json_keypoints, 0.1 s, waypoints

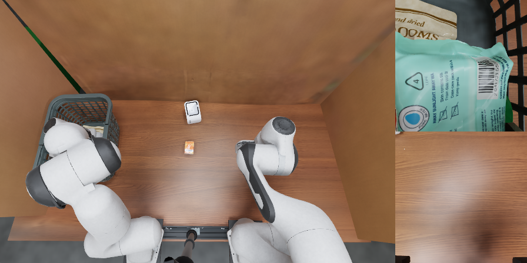R 326 -249 320, -2 2 -100, 0 -100 -2, 78. L 407 533 121, 3 -24 -97, 10 -97 24, 54. Camera 63 11 1179, 38 -1 -92, 2 -100 2
{"right": {"points": [327.9, -250.8, 440.0, 326.1, -199.6, 321.0, 325.8, -297.6, 319.1]}, "left": {"points": [403.7, 562.2, 237.7, 410.9, 497.6, 130.3, 403.8, 568.8, 112.3]}}

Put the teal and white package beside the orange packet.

{"left": {"points": [404.5, 562.9, 242.0, 408.9, 519.2, 129.1, 405.6, 551.2, 121.4]}}
